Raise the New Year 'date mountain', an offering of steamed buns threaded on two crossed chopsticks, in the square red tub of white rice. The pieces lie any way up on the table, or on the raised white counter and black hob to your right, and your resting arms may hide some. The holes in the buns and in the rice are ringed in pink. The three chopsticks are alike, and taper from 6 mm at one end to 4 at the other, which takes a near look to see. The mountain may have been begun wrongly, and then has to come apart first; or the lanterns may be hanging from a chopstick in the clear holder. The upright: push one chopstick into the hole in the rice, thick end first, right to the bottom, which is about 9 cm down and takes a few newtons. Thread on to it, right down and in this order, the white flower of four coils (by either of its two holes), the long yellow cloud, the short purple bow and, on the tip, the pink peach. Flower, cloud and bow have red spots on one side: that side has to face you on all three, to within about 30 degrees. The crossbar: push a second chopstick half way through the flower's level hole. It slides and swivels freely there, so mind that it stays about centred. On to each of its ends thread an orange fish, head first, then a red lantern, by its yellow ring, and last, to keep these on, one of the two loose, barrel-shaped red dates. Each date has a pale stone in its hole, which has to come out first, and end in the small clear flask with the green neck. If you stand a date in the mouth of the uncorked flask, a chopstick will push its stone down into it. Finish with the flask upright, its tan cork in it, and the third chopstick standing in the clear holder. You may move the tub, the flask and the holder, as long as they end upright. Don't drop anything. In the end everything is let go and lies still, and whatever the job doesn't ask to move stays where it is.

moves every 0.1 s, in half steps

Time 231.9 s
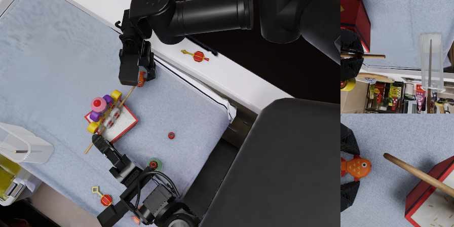C577 R477734331496598482401498511048e556633330 L451704282434533567472406519005e517655163

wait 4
R500488500
R500474500
R501458502
R501450502
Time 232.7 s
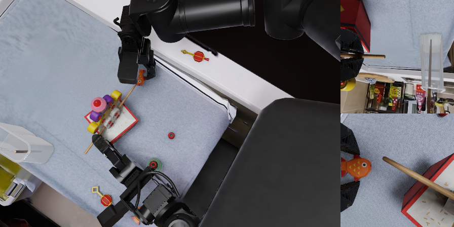C577 R477728331497598482401499511048e559632332 L451704282434533567472406519005e517655163

R507442500501516502490
R515438498501532502490
R526432494500544500490
R534426491500552500490
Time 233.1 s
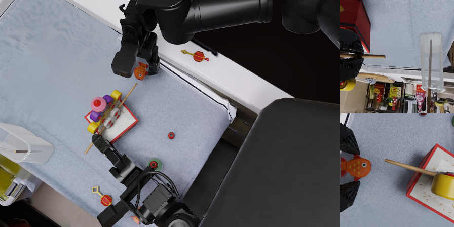C577 R481715331492598484407499537048e567631334 L451704282434533567472406519005e517655163

R528436488499544503490
R521452488499532503490e527492507
R507472484500520500490e505494504
R494484482500508500490
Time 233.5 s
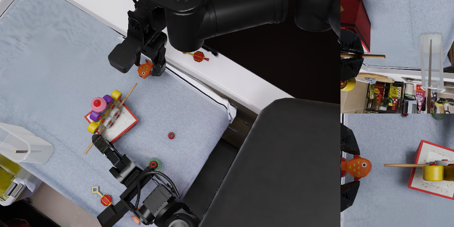C577 R484707328489598486417499556048e573630335 L451704282434533567472406519005e517655163

R487492482
R486494485
R492496491
R495496496
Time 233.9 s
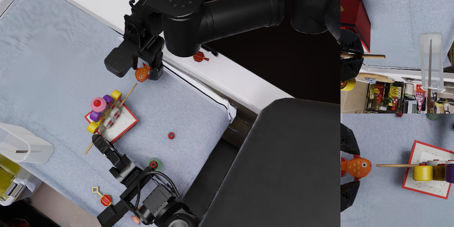C577 R482707326489598486417499556048e571631334 L451704282434533567472406519005e517655163

hold
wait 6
R501498497
R501498497502500499490
R501498495
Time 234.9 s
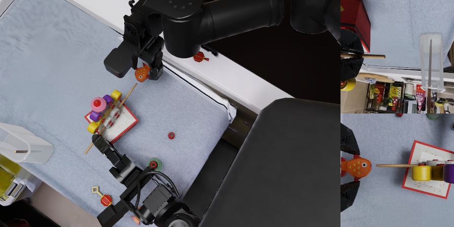C577 R482706326489598487418498557048e571631334 L451704282434533567472406519005e517655163

R500496493
R498498492
R496500493
R495500491
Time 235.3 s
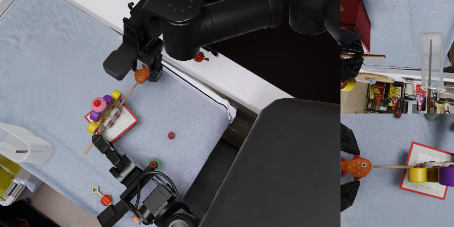C577 R482706324489598487417498556048e570631334 L451704282434533567472406519005e517655163

R494500494
R494500494
R497500495
R495502491
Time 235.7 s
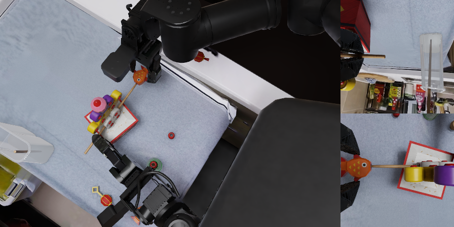C577 R481705323489599487417498556048e569632334 L451704282433533567472406519005e517655163

R493502488
R493502488
R494500490
R493500488
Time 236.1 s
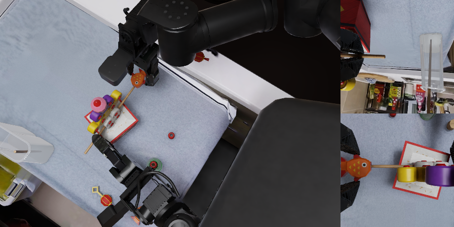C577 R480705321489598487417498556048e568632333 L451704282433533567472406519005e517655163

R494502490
R493502488
R493502488
R493502488
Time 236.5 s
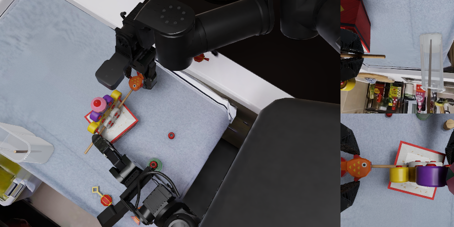C577 R478705319489598487417498556048e566633332 L451704282433533567472406519005e517655163

R494502490
R494502490
R494502490
R492502491
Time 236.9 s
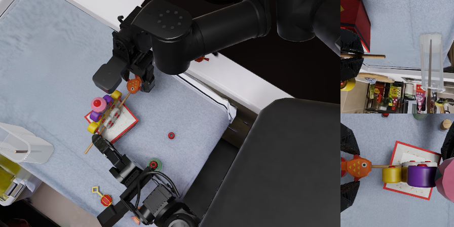C577 R477706317489598487417498556048e564634331 L451704282433533567472406519005e517655163

R491500489
R492500491
R494502490
R493502488
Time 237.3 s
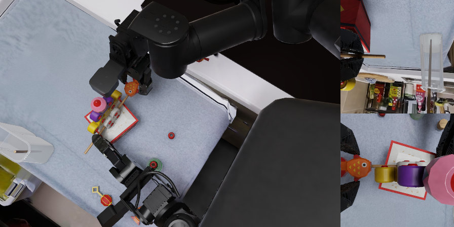C577 R475706314489598487417498556048e562634330 L451704282433533567472406519005e517655164

R494502490
R492502491
R494502490
R494502490
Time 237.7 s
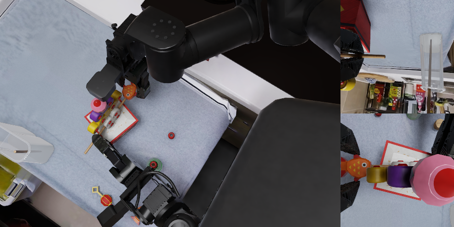C577 R474706312489598487417498556048e560635329 L451704282433533567472406519005e517655164

R492502491e484496500
R491500489e484496500
R493500492
R492500491
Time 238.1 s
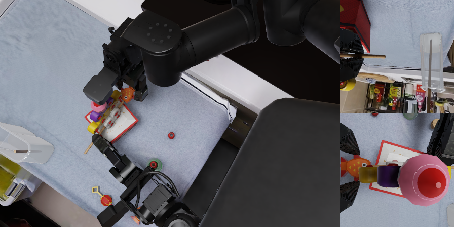C577 R472706310489598487417498556048e558634329 L451704282433533567472406519005e517655164

R493502488
R492502491
R494502490
R491502489
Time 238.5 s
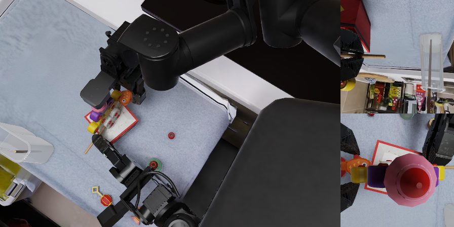C577 R471706308489598487417498556048e556635328 L451704282433533567472406519005e517655164

R492502491
R492500491
R494502490
R494502490
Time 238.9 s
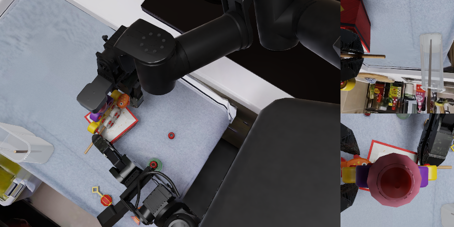C577 R469706306489598487417498556048e555635327 L451704282433533567472406519005e517655164

R497502495
hold
hold
hold
Re488478519
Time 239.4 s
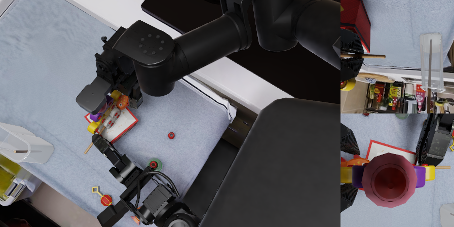C577 R469706305489598486418498557048e554634328 L451704282434533567472406519005e517655164

Re479456536
R501496506e474444543
R501496506e472440540
R501494506e475446531
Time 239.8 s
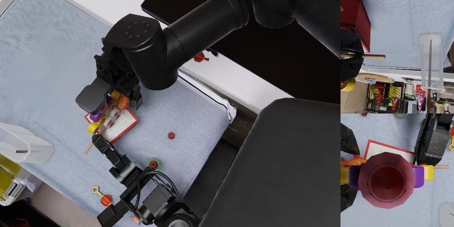C577 R469706305488598486418498557048e550625335 L451704282434534567472406519005e517655163

R501494506
R500496507
hold
hold
hold
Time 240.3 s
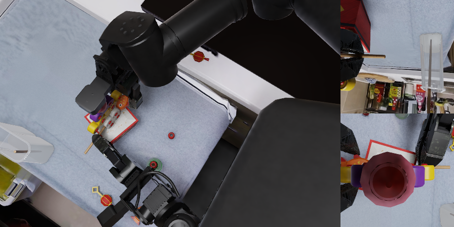C577 R469706305489598487417498556048e548622336 L451704282434533567472406519005e517655163

R501500502502502499514
R500500500502502499514
R499500498500500500512
R499500498500498500506
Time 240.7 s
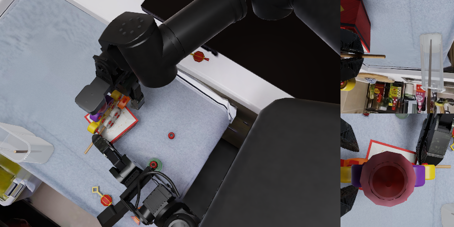C577 R469706305489599487418498557060e548622336 L451704282434533567472406519005e517655163

hold
hold
hold
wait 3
R506492510
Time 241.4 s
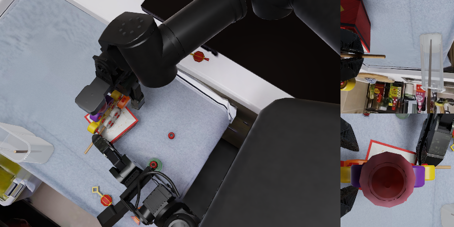C577 R469706306490599487417499556060e549621337 L451704282434533567472406519005e517655163

R514482520
R525466539
R533454552
R525460550500508504500
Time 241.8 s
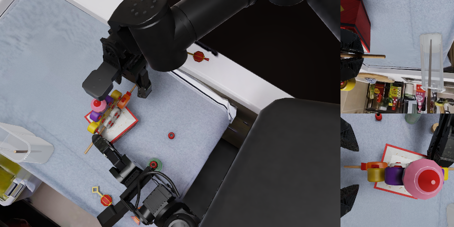C577 R474699313489599487418498557060e555618341 L451704282434533567472406519005e517655163

R515472537499512505500
R511484519494524510500
R510492517495534515500
R521494516491548520500
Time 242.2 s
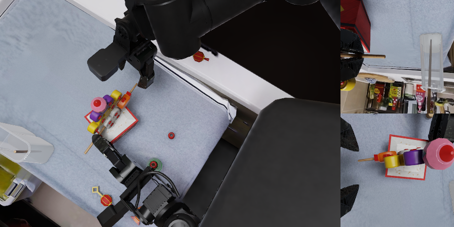C577 R475695319477597489432492572060e564620341 L451704282434533567472406519005e517655163

R528496520488558523500
R549500527487564524500
R562504526487564524500
R582512528484564524500
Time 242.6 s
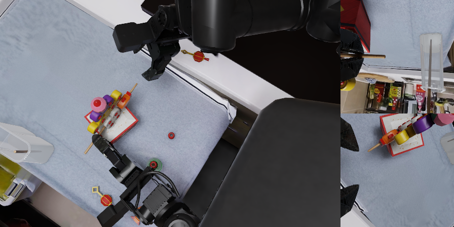C577 R482692328455589499472487595060e585635328 L451704282434533567472406519005e517655163

R596516532482564525500
R619526539486562523500
R632534538486560520500
R639546534488550514500
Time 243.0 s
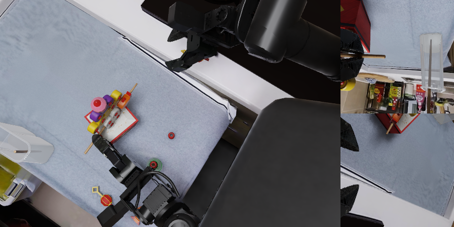C577 R502695337441579514515494599060e609644298 L451704282434533567472406519005e517655163

R638552529491542512500
R625560519492530507500
R613566510493520500500e561456422
R583554502495512499500e545462462
